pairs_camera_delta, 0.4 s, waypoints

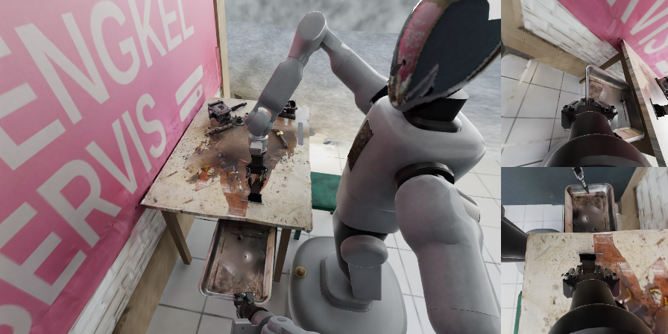R 22 91 1004, -4 86 51, -98 -12 14, 40. L -53 441 799, -42 13 90, 13 -97 20, 12. Camera 803, 0 -72 -69

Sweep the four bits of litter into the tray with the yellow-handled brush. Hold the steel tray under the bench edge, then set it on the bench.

R: position x=-8 y=+34 z=-33 rotation rx=+0.0 ry=-0.3 rz=-0.2 grip=-40 | L: position x=+0 y=+0 z=+0 rotation rx=+0.1 ry=+0.0 rz=+0.0 grip=-12
